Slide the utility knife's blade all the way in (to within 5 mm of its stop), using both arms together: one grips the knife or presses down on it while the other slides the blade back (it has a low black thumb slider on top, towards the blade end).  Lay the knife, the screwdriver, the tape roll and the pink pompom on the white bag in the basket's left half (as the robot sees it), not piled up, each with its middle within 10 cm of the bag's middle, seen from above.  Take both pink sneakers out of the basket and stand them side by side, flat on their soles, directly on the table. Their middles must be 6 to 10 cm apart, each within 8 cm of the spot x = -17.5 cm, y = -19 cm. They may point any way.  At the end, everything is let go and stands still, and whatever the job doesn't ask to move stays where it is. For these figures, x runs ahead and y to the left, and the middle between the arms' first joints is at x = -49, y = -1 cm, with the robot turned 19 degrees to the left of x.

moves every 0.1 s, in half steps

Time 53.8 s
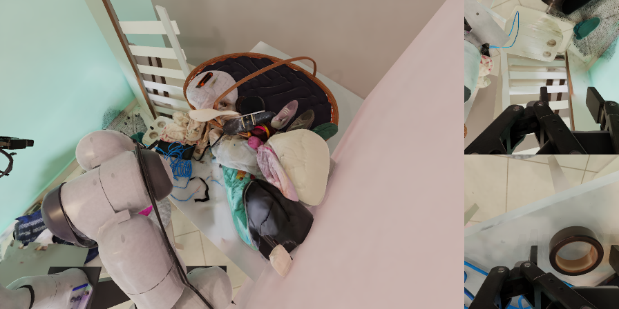C564 R406744353523597510460500591076e444599279 L339646332507588546401500515045e306596186

R500500502500502500460
R500500502500502500460
R500500502500500500460
R500500502498500500460
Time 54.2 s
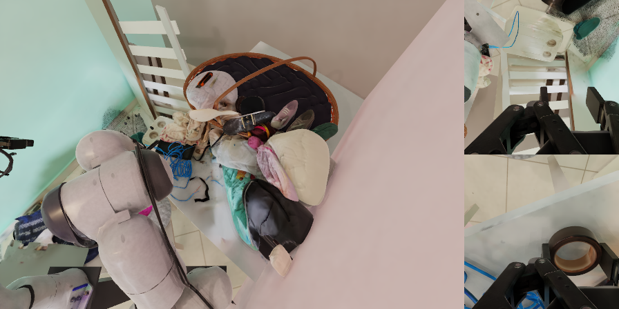C564 R406743353523597510460500592054e444599279 L339646332507588546401500515045e306596186

R500502500498500500460
R500502500498500500460
R500502500498500500460
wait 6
R496480500
R496458498
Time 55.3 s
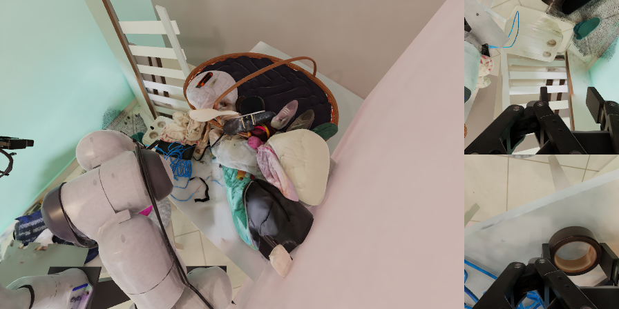C564 R407743354523597510460500592054e445599279 L339646332507588546401500515045e306596186

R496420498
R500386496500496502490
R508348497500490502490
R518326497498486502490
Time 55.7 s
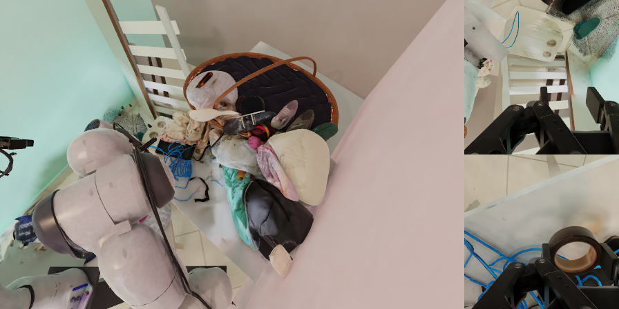C564 R406728356523597510458500591053e447593273 L339646332507588546401500515045e306596186

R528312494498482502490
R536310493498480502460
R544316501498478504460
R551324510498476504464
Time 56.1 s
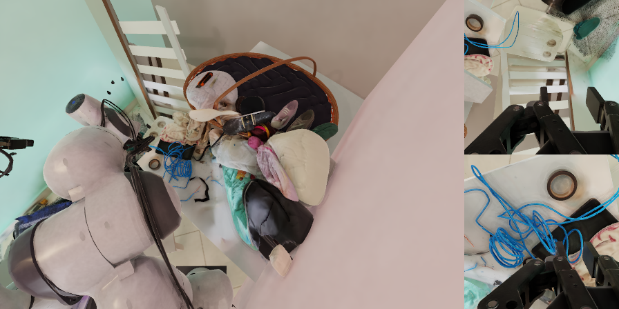C564 R411700358521597512449501586017e454584260 L339646332507588546401500515045e306596186

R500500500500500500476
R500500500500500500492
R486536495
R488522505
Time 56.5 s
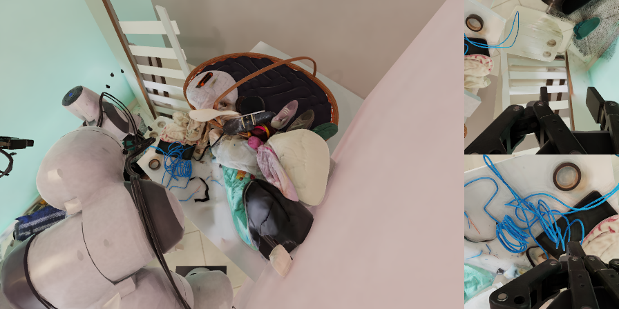C564 R413696357522597511448502585001e456582256 L339646332507588546401500515045e306596186

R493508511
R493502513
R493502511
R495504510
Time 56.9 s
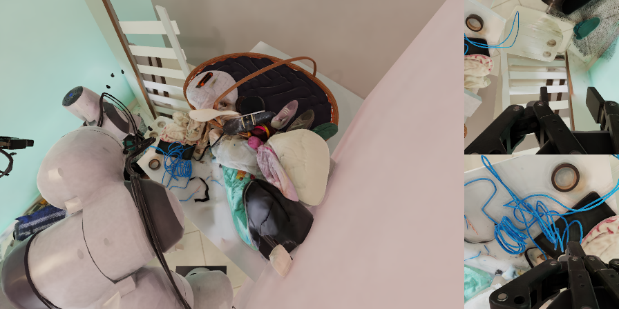C564 R412696357521597511447501585001e455582257 L339646332507588546401500515045e306596186

R497504508
R498504506
R500502504
R500502504
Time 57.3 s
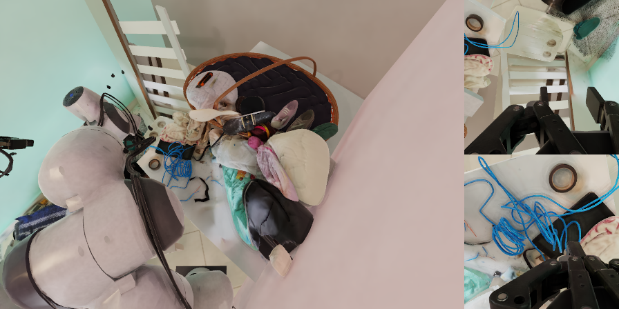C564 R412696358521597512448501585001e455582257 L339646332507588546401500515045e306596186

hold
hold
hold
hold
hold
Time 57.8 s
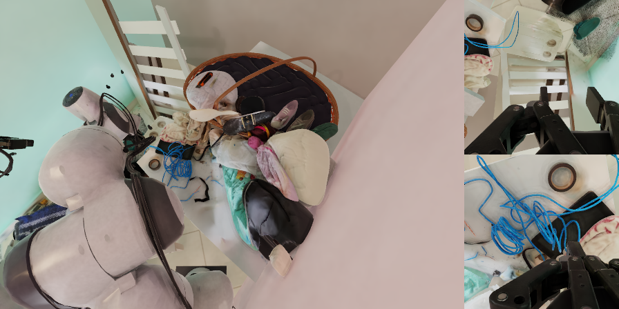C564 R412696358521597512448501585001e455582258 L339646332507588546401500515045e306596186

R496518498500502500540
R488538497500506500540
R478572496502510500540
R467600493502514502540
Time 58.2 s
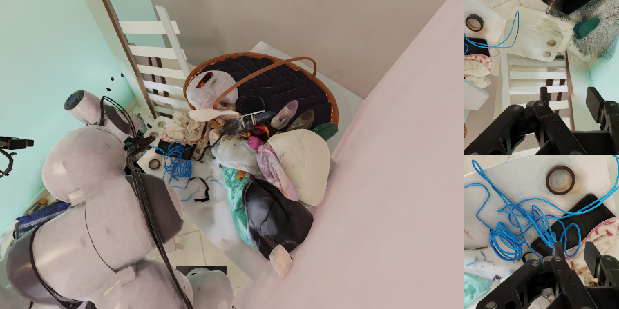C564 R410701359521597512451500587035e454584261 L339646332507588546401500515045e306596186

R461622491502516502540
R459632489500518500535
R467628491500514500522
R476618496500510500509
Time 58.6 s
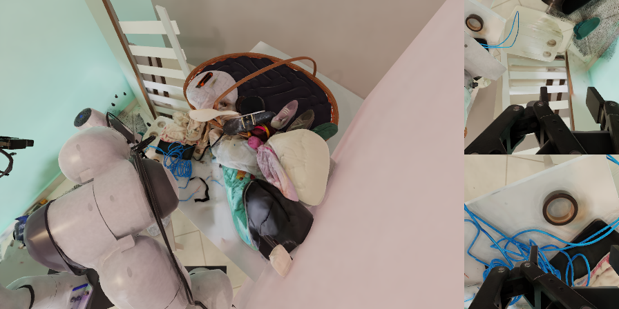C564 R405721357521597511459499591076e450590270 L339646332507588546401500515045e306596186

R486598503
R494582506
R499560508
R500544506
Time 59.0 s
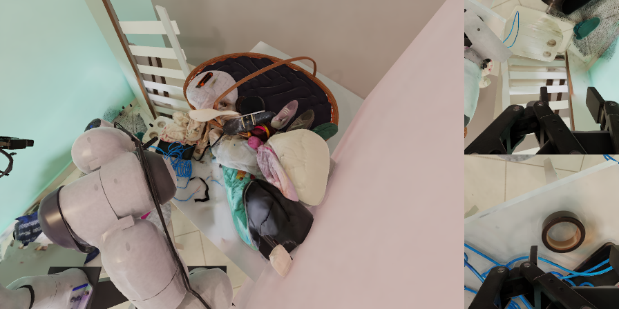C564 R403733357521597510460499592076e447596277 L339646332507588546401500515045e306596186

R500522506
R500508504
hold
R502496502
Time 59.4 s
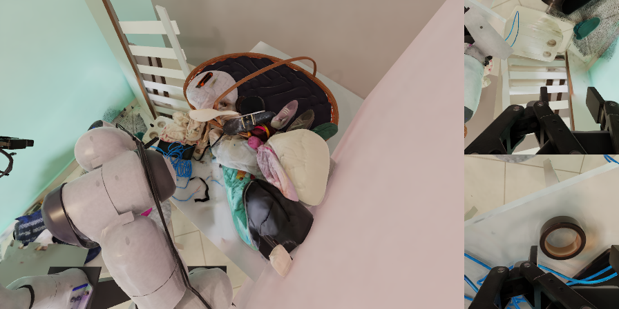C564 R403736357521597510460499592076e446598278 L339646332507588546401500515045e306596186

R504496502
R504496500
R502496498
R502496498
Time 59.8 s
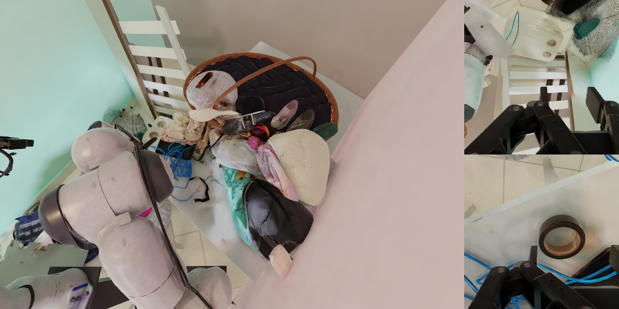C564 R403736357522597511460499592076e445598278 L339646332507588546401500515045e306596186

R502496498
R504496500
R504496498
R502496498
R502496498
R502496498
R502496498
R502496496
R502498496
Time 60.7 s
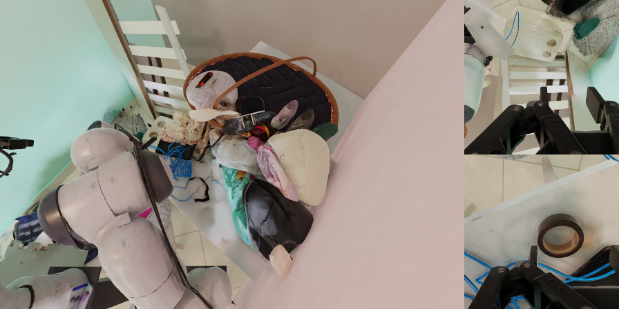C564 R403736358522597511460499592076e445598278 L339646332507588546401500515045e306596186

R502500496
R502500496
R502500494
R502500496
R502500496
hold
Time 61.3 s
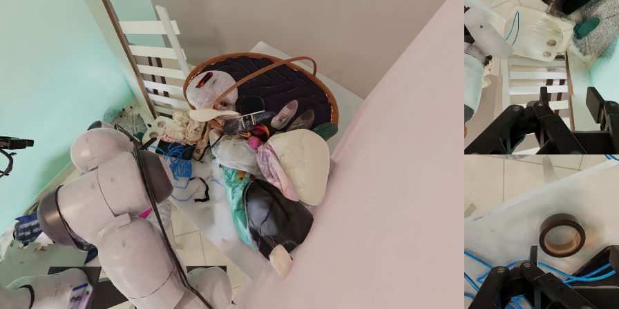C564 R403736357522597511460499592076e445597278 L339646332507588546401500515045e306596186

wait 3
R502514496
R504524494
R504528494
R504532496500500498500
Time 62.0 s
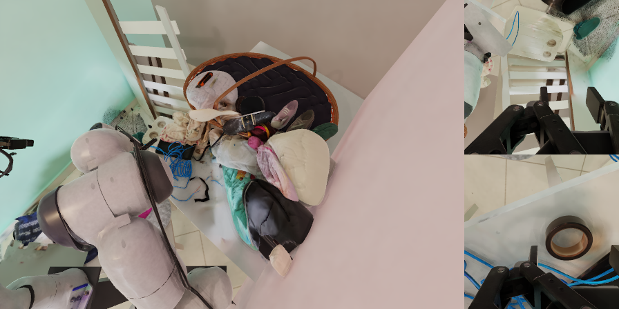C564 R404737355522597510460500592076e445597277 L339646332507588546401500515045e306596186

R502532500
R502534504
R500536506
R499538508
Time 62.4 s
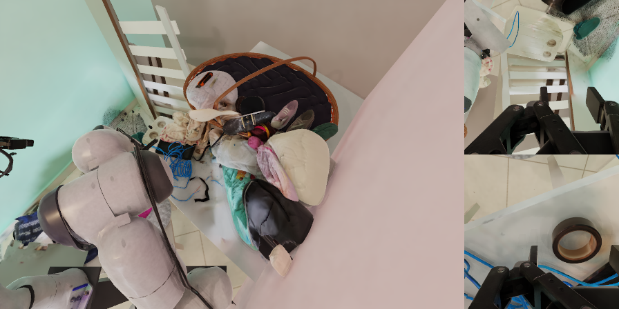C564 R405739354523597510460500592076e445598278 L339646332507588546401500515045e306596186

R497540510
R495534510
R493528511
R493524513
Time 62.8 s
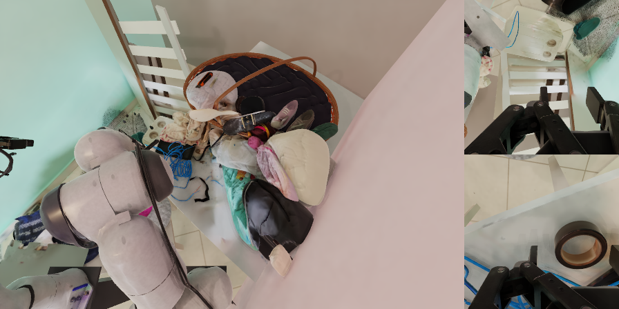C564 R406741354523597509460501592076e445599279 L339646332507588546401500515045e306596186

R493520513
R493520513
R493518513
R493514513
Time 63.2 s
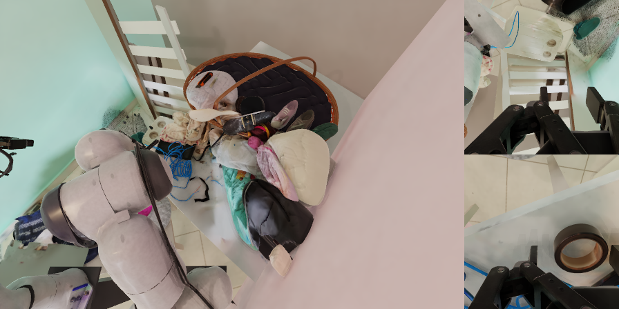C564 R405743354523597510460500592076e444600279 L339646332507588546401500515045e306596186

R493508511
R497502508
R498498504
R502496500
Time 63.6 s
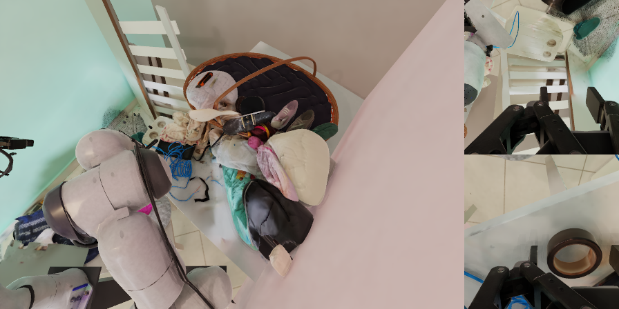C564 R404744356523597510460499592076e443601281 L339646332507588546401500515045e306596186

R504496498
R504496496
R504496496
R504496496
R504496496
R504496496
R504496496
R504496496
R504496496
R504496496
R504496496
R502496496
R502496496
R502496498
R502496498
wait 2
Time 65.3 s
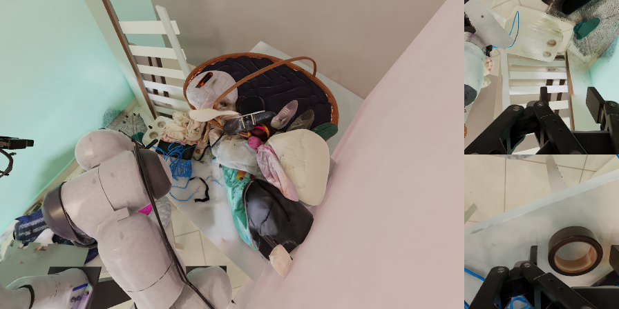C564 R405744355523597510460500592076e443601280 L339646332507588546401500515045e306596186

hold
hold
hold
R498502500498500500460
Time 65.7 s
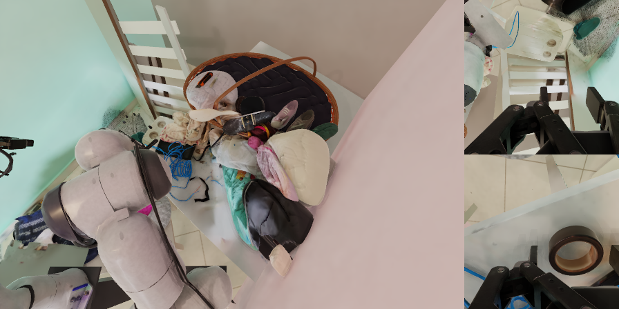C564 R405744355523597510460500592076e443601280 L339646332507588546401500515045e306596186

R498502500498500500460
R498502500498500500460
R498502500500500502460
R496502500498500502460
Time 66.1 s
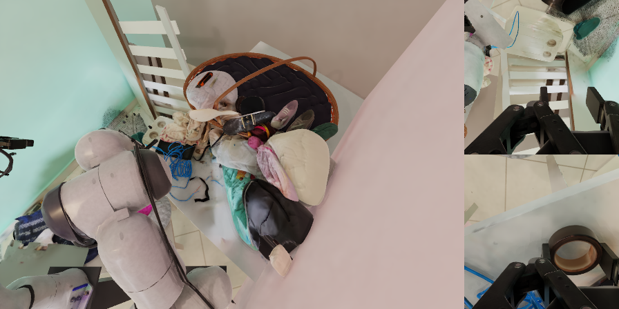C564 R405744355523597510460500592054e443601280 L339646332507588546401500515045e306596186

R496502500500500502460
R496502500500500502460
hold
hold
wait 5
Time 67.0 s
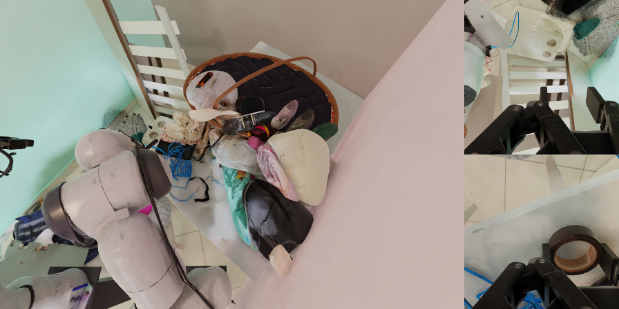C564 R405744355523597510460500592054e443600280 L339646332507588546401500515045e306596186

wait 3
R500480498
R500458498
R502424496
R506392496498498498490
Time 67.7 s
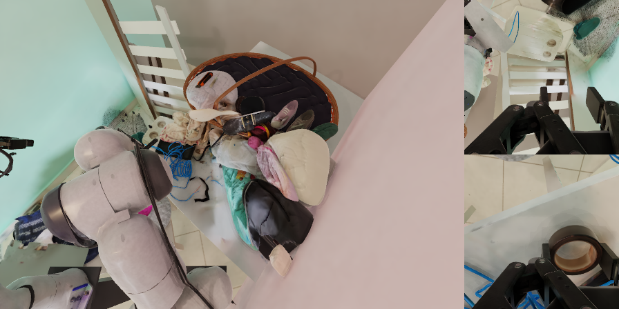C564 R404740356522597511460498592054e444598278 L339646332507588546401500515045e306596186

R515356493496492498490
R523332492496486498490
R534314493496482498490
R540306493496480498490
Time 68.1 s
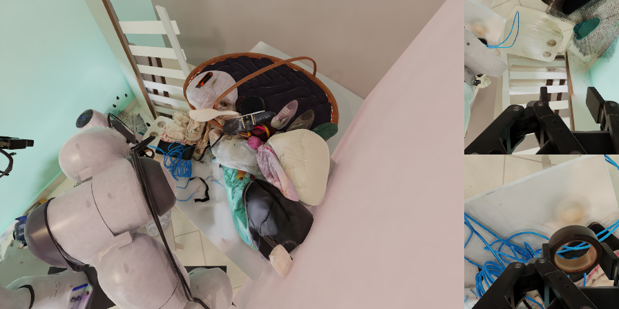C564 R405717359521597512455499589054e450589269 L339646332507588546401500515045e306596186

R548306500496478498490
R555310508496478498490
R568326527496476500490
R576336546496476500490
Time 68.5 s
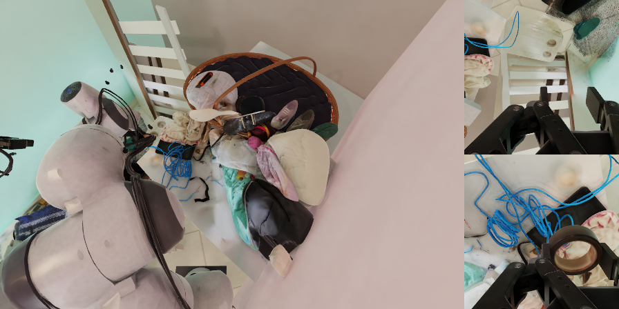C564 R412692361520597514446499584054e456582256 L339646332507588546401500515045e306596186

R588358573496476500490
R598376593494478500490
R605396608494478502490
R608408618492478503490
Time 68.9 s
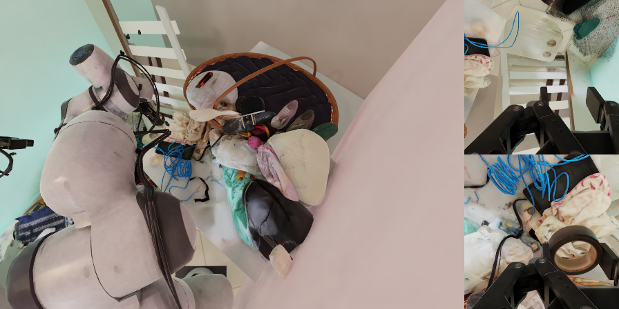C564 R430670374518597517435499576054e460580254 L339646332507588546401500515045e306596186

R606418624492478503490
R603426630492480503490
R605444638492478503490
R609460642492478505490
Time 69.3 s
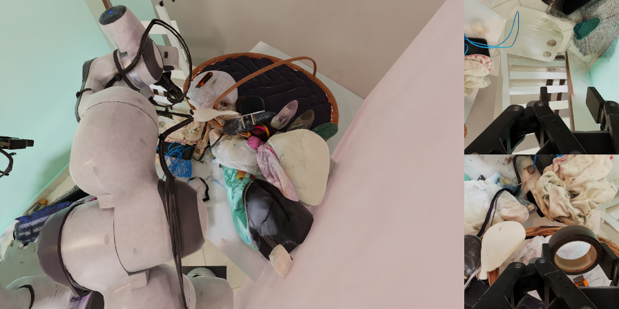C564 R447659389517597518428500570054e463582260 L339646332507588546401500515045e306596186

R617492641492476505490
R621520641494476504490
R621554631494476504490
R616576621494476502490
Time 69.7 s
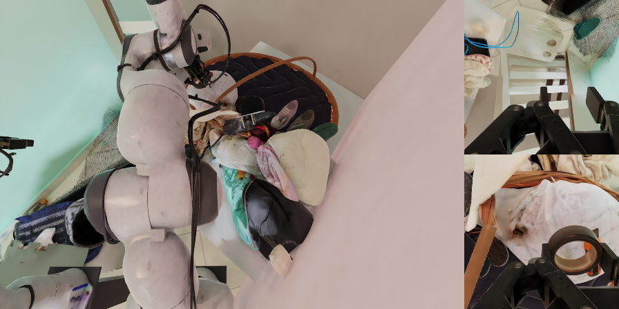C564 R470661408514598517420501560054e469592277 L339646332507588546401500515045e306596186

R601584608494478502490
R588580601496480504490
R571568591498482504490
R561556581500484504490
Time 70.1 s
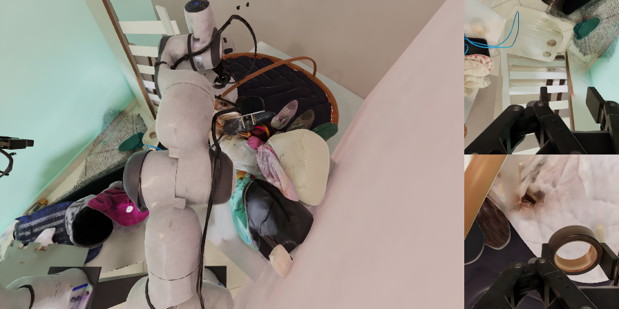C564 R487674420511598516415501552054e474605289 L339646332507588546401500515045e306596186

R543540567500488502490
R532530556500490502490
R511516537500492502490
R498506524500494502490
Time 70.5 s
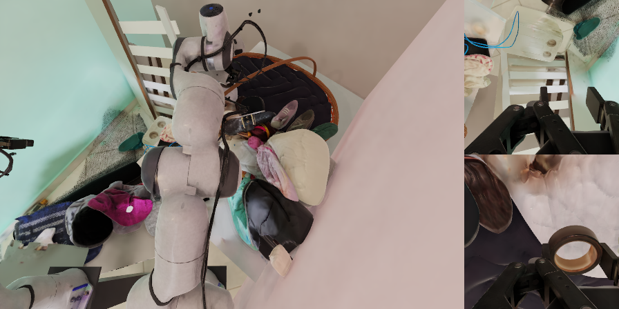C564 R494679427511598518413501549054e477613295 L339646332507588546401500515045e306596186

R489498515
R487494509
R487494507
R487496507
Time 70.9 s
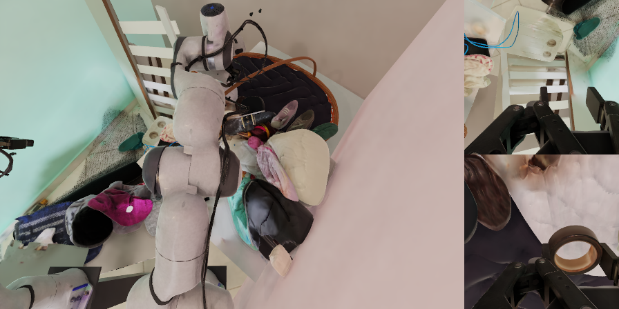C564 R493679427510598518413500549054e477614296 L339646332507588546401500515045e306596186

R489498507
R491500507
R496502506
R500502504
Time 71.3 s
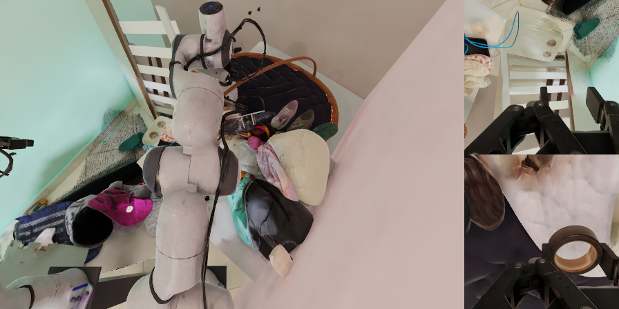C564 R492679428509598518412500548054e477616297 L339646332507588546401500515045e306596186

R504500502
R504500500
R504498498
hold
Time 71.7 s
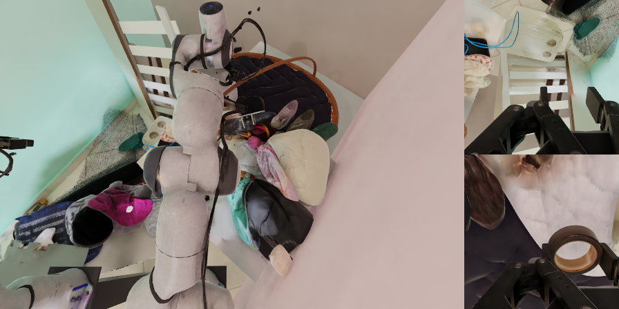C564 R492679428510598518412500548054e477617297 L339646332507588546401500515045e306596186

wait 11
R500504496
R500510496
R500512496
R500518498
R500520500
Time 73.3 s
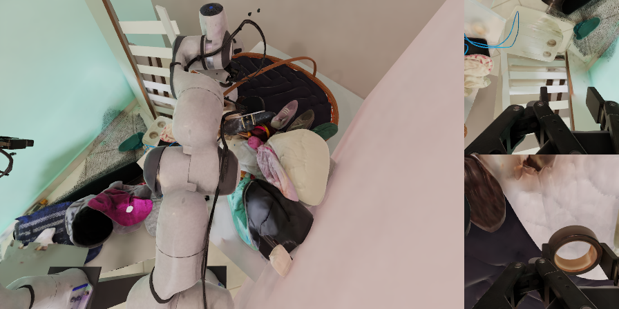C564 R492680428510598517412500548054e477617297 L339646332507588546401500515045e306596186

R500518502
R500518504
R500520504
R500518504
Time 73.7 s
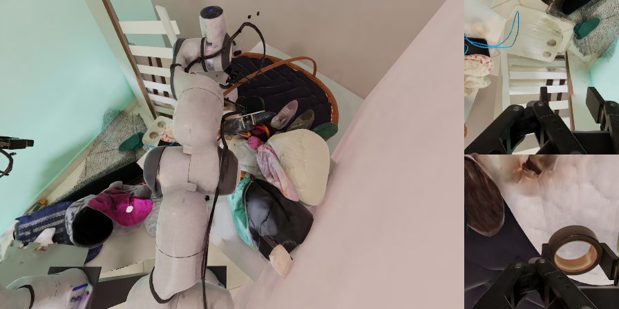C564 R492683428509598516412501547054e477617297 L339646332507588546401500515045e306596186

R502520504
R502522504
R500500500500500500490
hold
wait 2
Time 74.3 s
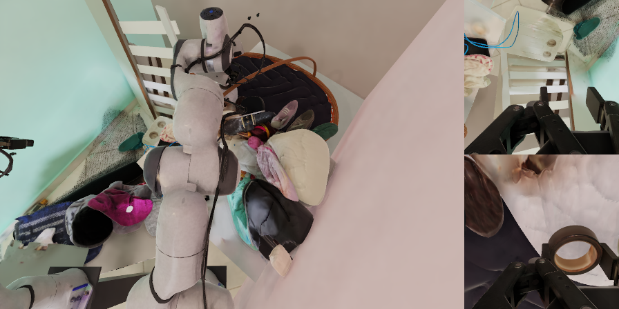C564 R492683428509598516412501547054e477617297 L339646332507588546401500515045e306596186

R500500500500500500514
R500500500500500500513
R500500500500500500513
R500500500500500500508
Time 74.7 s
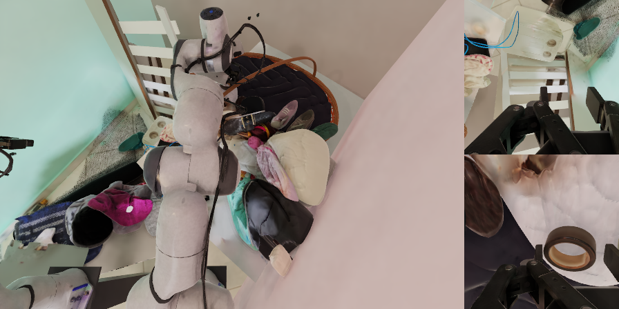C564 R492683428509598516412501547067e477617297 L339646332507588546401500515045e306596186

hold
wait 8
R500480498
R498458498
R493432491
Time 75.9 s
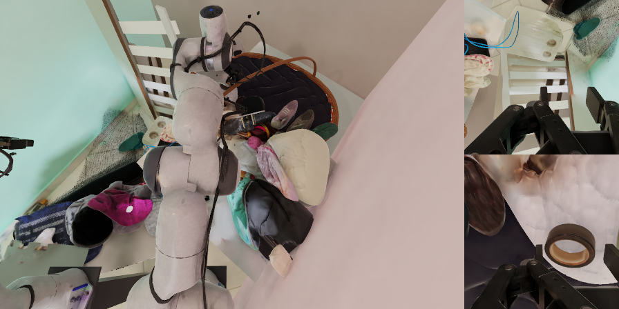C564 R492680427510598516412501548067e477616297 L339646332507588546401500515045e306596186

R487414483
R467404460500494500500
R451402440498492502500
R438404405498488502500
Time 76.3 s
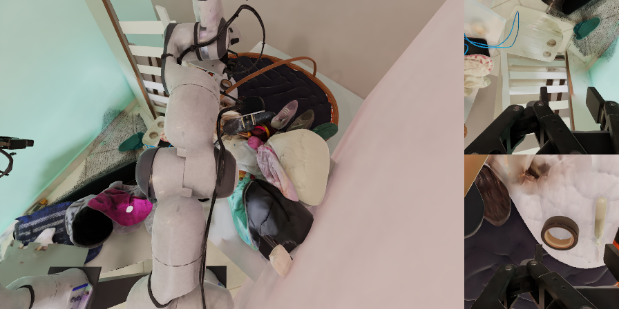C564 R488666423509598517411500546067e475609292 L339646332507588546401500515045e306596186

R434408373496486502500
R458428343491484489500
R482446323486486475500
R521476310481486461500
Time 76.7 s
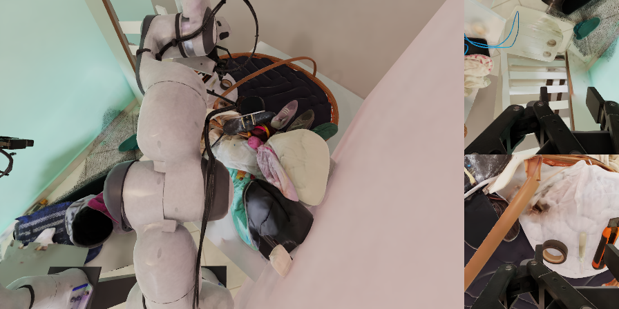C564 R481653405511598513408505539067e472592276 L339646332507588546401500515045e306596186

R553498303480486449500
R575512304479486443500
R585516305479486441500
R588528324481486443500
